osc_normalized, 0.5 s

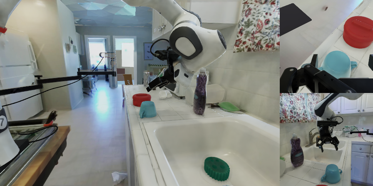R 551 226 352, -45 68 -58, 83 56 1, 87. Camera 364 -405 498, 18 95 -25, 98 -19 -1

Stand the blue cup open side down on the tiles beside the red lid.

[0.000, 0.001, 0.001, 0.000, 0.000, 0.000, -1.00]
